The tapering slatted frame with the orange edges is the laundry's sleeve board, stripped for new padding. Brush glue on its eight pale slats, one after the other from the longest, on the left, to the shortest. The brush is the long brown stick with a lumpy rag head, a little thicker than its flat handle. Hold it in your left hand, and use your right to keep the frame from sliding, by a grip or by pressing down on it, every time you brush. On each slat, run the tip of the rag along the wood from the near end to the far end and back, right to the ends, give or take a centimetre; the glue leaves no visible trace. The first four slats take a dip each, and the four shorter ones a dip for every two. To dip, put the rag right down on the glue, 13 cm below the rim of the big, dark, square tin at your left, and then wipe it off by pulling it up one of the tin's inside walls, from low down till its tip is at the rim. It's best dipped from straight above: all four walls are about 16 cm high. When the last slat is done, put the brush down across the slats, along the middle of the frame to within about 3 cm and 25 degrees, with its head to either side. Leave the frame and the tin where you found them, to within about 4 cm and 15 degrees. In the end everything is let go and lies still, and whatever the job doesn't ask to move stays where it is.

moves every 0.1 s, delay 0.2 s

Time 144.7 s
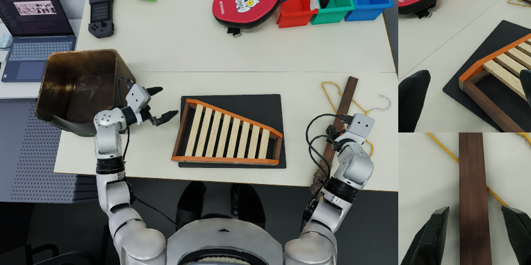C575 R596674296528573563590502457051e560640232 L464639312576539551557498418082e434629244

R499499503
R499498502
R499498502
R499498502
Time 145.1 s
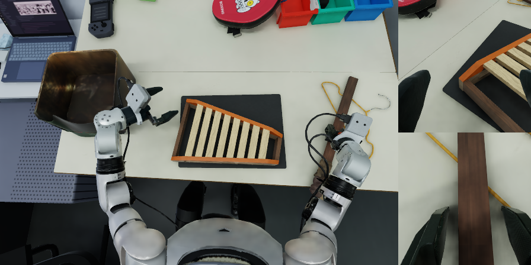C575 R596675296528573562590502457051e560640233 L464639312576539551557498418082e434629244

R499498502
R500498502
R500498501
hold
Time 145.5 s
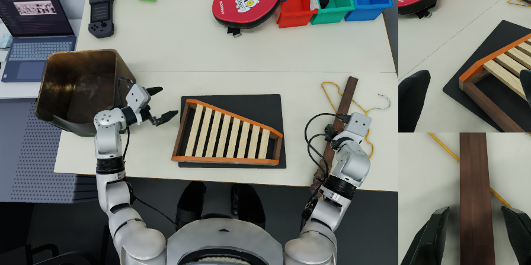C575 R596675297528573563591501458051e560640233 L464639312576539551557498418082e434629244

hold
hold
hold
R501500500500500500461
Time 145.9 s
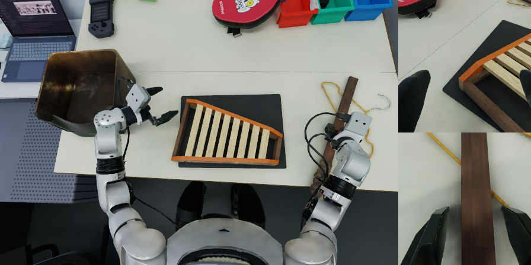C575 R595675297528572563591501458051e560640233 L464639312576539551557498418082e434629244

R501500500500500500461
R500501500499500500476
R500501500499500500485
R500501499500500500485
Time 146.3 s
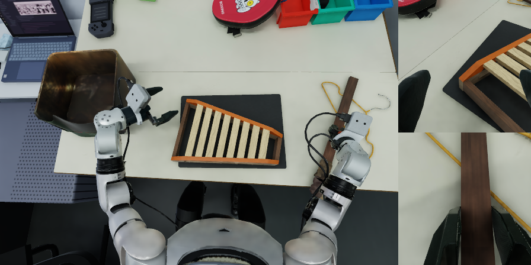C575 R596675297528572563591501458028e560640233 L464639312576539551557498418082e434629244

R500501499500500500485
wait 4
R496491500501499501490 L506497497501502498491
R492481500501497501490 L512493494502503496491
R471465503507487502490 L522487489505507492495
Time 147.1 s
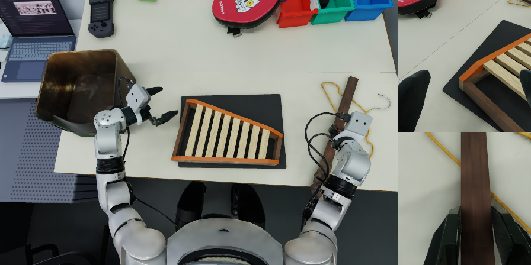C575 R596674297528573563591501458028e560640232 L465639311576539551556497417078e434630244

R453454506513478504490 L527482486508509490500
R436450508517469506490 L527482486510510490500
R428451508518465507490 L525482488510510491500
R424454506518463507490 L521485491510509492500
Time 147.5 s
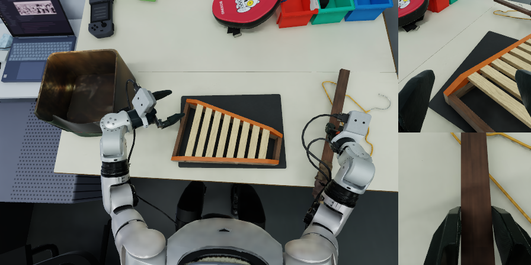C575 R583662298511566575597508479028e561640229 L473635307585528545548497412074e436633242

R423455503518462508490 L519487492509509492500
R424454501516461508490 L516490492507509491500
R425454498515461509490 L515491493506509491500
R426453496513461510490 L513493494504507490500
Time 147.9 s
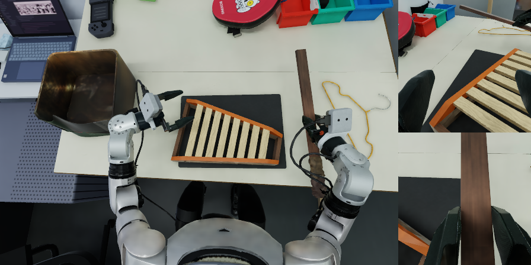C575 R554644301465546581594516532028e564639228 L481631304592513537537503407074e439636242

R427453493512461510490 L513493494504507489500
R429454490509461510490 L512492493502507487500
R430457488506461510490 L511493493500507486500
R430459486504461510490 L511492490499507485500
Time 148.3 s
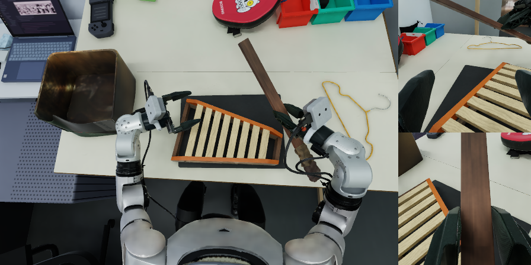C575 R531629300430531564571517569028e564635235 L485629302595501531531502405074e442638242

R430461485503461509490 L512492488498507484500
R430466484502461509490 L512490484497507483500
R430470484502461509490 L513489482497507483500
R440478486502467508490 L512488482498506486500
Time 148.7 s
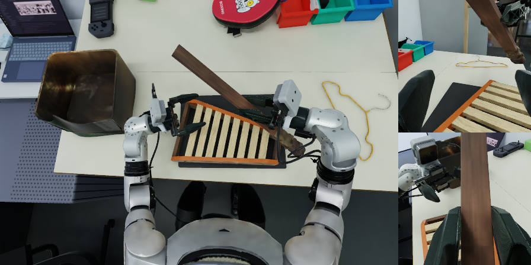C575 R505614296405519525528516595028e558627249 L490627298596484524523493403074e446641241

R450483490503473507490 L511488483500506488500e502505492
R467489495503482505490 L508491487501505492500e499503494
R477491497503488504490 L508494489501504495500
R489494499502494503490 L506496493501503497500
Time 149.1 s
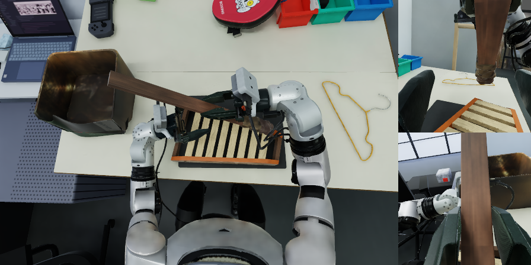C575 R486607292401510490491514599028e549621259 L492624293594471519516489402074e448644239

R495494499501497502490 L505497496
R498494500 L503499497
R498493499 L503499498
R498493500 L503499498
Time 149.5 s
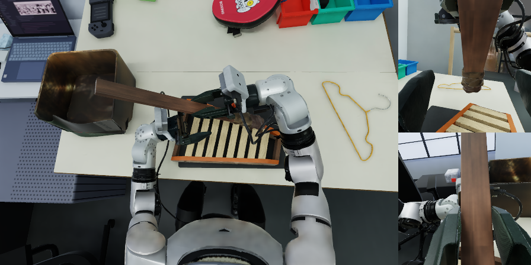C575 R484608292402510486487513598028e545620261 L493623292593469518515489402074e448644238

R498492499 L503499498
R499494500 L502499499
R500495499
R500496500
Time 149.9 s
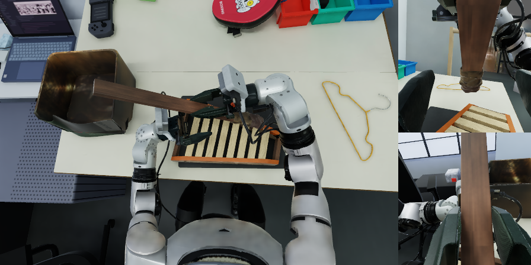C575 R483607292402510485487512598028e545619261 L494623292593468517514489402074e448644238

R500497499
hold
hold
hold
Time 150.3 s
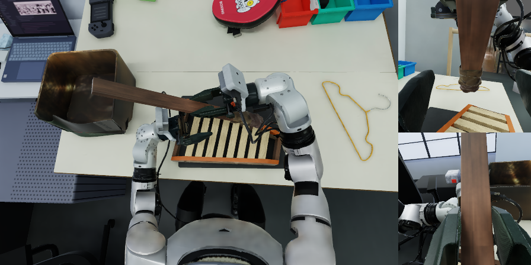C575 R483606292401509485487512598028e545619261 L494623292593468517514489402074e448644238

hold
L506493501500500500475
L512487502500500499475
L519479503499500499487
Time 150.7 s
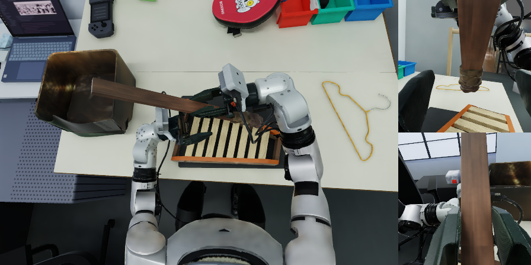C575 R483606292401509485486512598028e545619261 L494622292593468516513489401062e448644239

L521475503
L517480503
L512487502
L506495501
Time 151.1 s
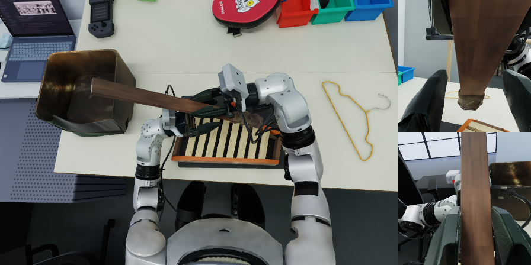C575 R483606292402509485486512598028e545619261 L501614293593467516513489402050e450643242

L503498500
hold
hold
L500499499501500500460
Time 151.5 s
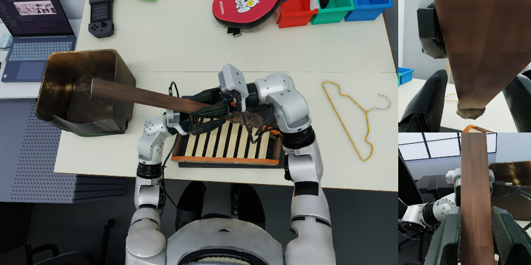C575 R483606292402509485486512598028e545619261 L502613293593467517513488402050e451642243

L501499499501500500460
L500499499500500500466
L500500500500500500473
L500500499500500500473
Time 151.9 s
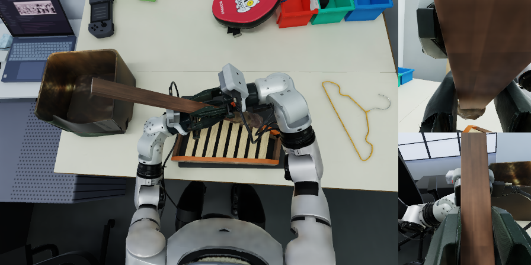C575 R483606292401509485486512598028e545619261 L502613294593467517514488402028e451642243

L500500500500500500473
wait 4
R500501500500500500529
R500501500500500500529
R500501500500500500520
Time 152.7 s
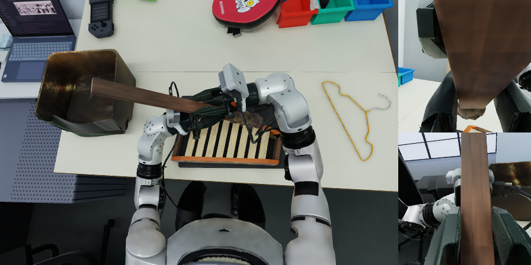C575 R483605292401509485486512598035e545619261 L502613293593467517513488402028e451642243

hold
hold
hold
hold
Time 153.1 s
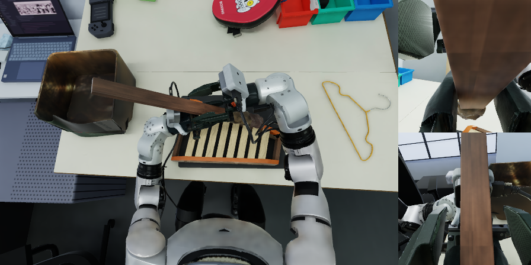C575 R483606292401509485486512598055e546619261 L502613293593467517514488402028e449643242

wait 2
R508500502 L490503501499496501490
R516499504500502500500 L481506501497491502490
R534504506497510498500 L457506503493484503490
R547508506494518496500 L439504505491479504490
R555522498493525493500 L428491509490476505490
R555533491493527492500 L427478511490474505490
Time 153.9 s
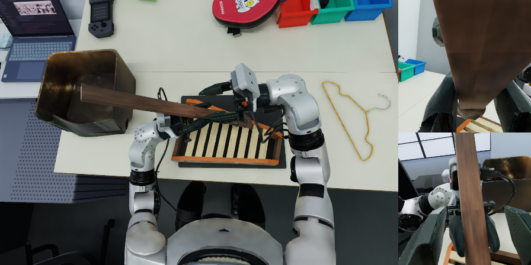C575 R494609294401512497498516599055e552622256 L489617295590474535531482407028e444642238

R552540486496526491500 L427468511490472505490
R548538486499524490500 L428465511489470505490
R544536486501522490500 L428462510490469505490
R542535487502520489500 L428461509490469505490
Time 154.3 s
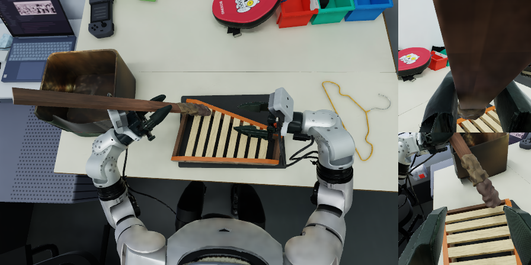C575 R513625289407525526532524592055e564631240 L464608300575488565562476425028e433635234

R540533490504519489500 L426464508490468504490
R539532492504518488500 L424467508489467504490
R537530492504517488500 L423471507489467504490
R535530492504517488500 L422474507489467504490
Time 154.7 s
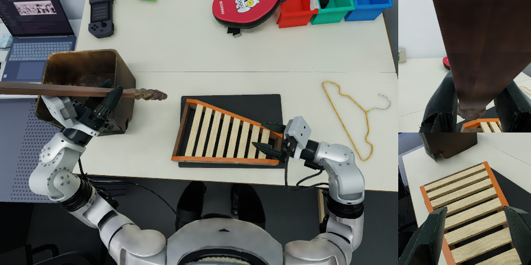C575 R527639283419536546555519581055e568636222 L440593304545501589587477456028e425621236

R534529492504518488500 L423483507489468504490
R533528492503518487500 L425491506489469504490
R530524493502517488500 L441506505491477503490
R528522494502516489500 L455516503493483502490
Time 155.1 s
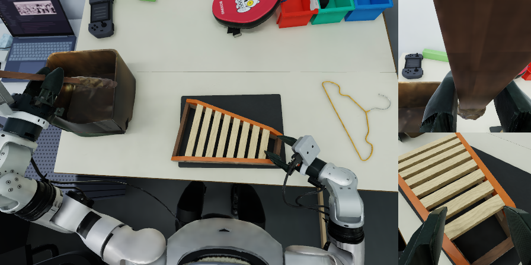C575 R538651279436545562572510568055e566637208 L415582306510512599598481492028e421607236

R518513496501511493500 L473538503495491501490
R510506498501505496500 L482549501498495502490
R505502499 L489558500500498502490
R504503498 L492553500504499502490
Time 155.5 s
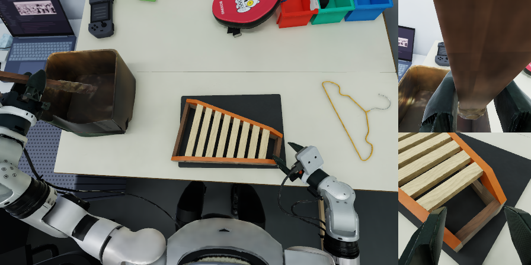C575 R544656277448549570581502558055e564638201 L404598309497524597598482507028e421609234

R504504497 L493549502503499502490
R504504497 L493543502502498503490
R503502498 L493530502502498504490
R502501499 L495526501500499504490
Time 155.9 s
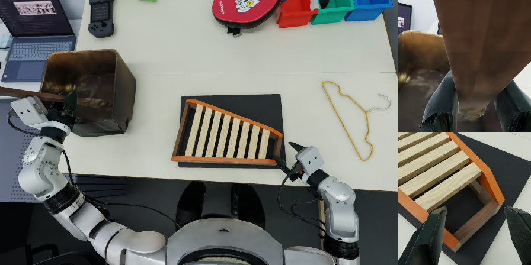C575 R544656277449549571582502558055e564638200 L403620309497524597598481507028e423623230

L494516500501499503490
L494514498
L494507498
L494506497
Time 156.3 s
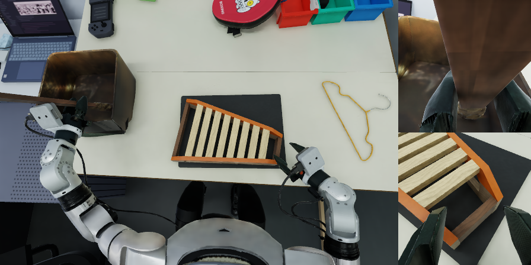C575 R545657277450550571582502557055e564638200 L404627310497522598598483506028e425628228

L494506497498498501490
L494506497497498501490
L494505496497498501490
L494506496497498500490
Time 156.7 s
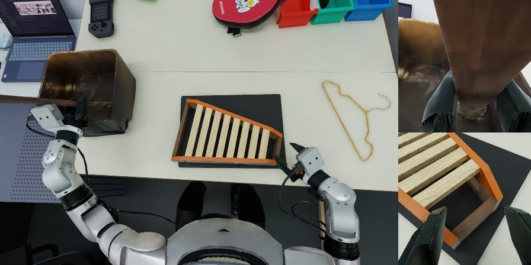C575 R545657277450550571582502557055e564638200 L404627311498521598598484506028e425628228

L495505497
L495505497
L495505497
L496504498
